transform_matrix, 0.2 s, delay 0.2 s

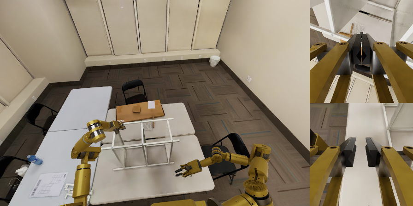R 291 -142 271, 0 72 -70, 100 0 1, 17. L 569 271 609, 48 -22 -85, -18 92 -34, 1. Camera -43 52 1480, 70 -5 -71, -9 -100 -2
right matrix: -0.009 1.000 0.002 0.291 0.699 0.004 0.715 -0.142 0.715 0.008 -0.699 0.271; gripper: 0.017
left matrix: -0.856 -0.179 0.484 0.569 -0.316 0.923 -0.218 0.271 -0.408 -0.340 -0.847 0.609; gripper: 0.001

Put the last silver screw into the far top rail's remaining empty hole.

right matrix: -0.004 1.000 0.003 0.293 0.701 0.001 0.713 -0.143 0.713 0.005 -0.701 0.269; gripper: 0.018
left matrix: -0.803 0.010 0.595 0.663 -0.065 0.993 -0.104 0.334 -0.592 -0.122 -0.797 0.598; gripper: 0.000
